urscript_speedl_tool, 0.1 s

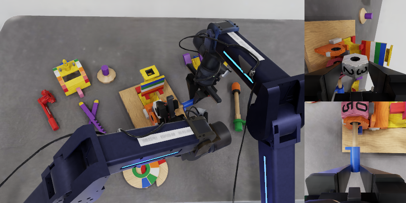R 149 634 383, -18 96 -22, -43 13 89, 17. L 38 590 317, -37 48 80, -20 -88 44, 46. Camera 700, 2 86 51, 100 -2 0

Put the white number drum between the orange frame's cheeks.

speedl(in_tool([0.000, 0.000, 0.000, 0.00, 0.00, 0.00]), a=5) # right
rq_move(255) # right
speedl(in_tool([0.003, -0.046, 0.027, 0.00, 0.00, 0.00]), a=5) # left
rq_move(255) # left
